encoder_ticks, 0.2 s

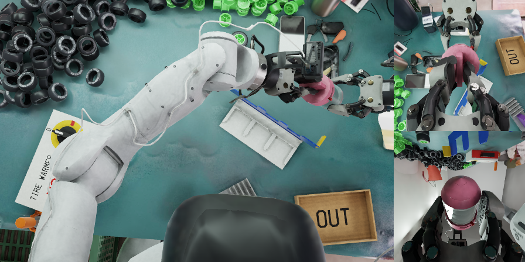R joints 13 -50 -66 -53 126 47 74, 458 -255 213, 0 90 -45, -100 0 0, 60. L joints 26 -89 -33 -64 41 -42 -38, 459 -195 277, 1 -86 -52, -100 -1 -1, 10. Camera 167 31 1299, 17 1 -99, 7 -100 0
2199,1483,1302,1448,3483,2587,2890,60,2347,1037,1674,1325,2512,1574,1611,10

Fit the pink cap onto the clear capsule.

2199,1484,1302,1448,3483,2587,2890,19,2351,1031,1680,1335,2520,1573,1616,0
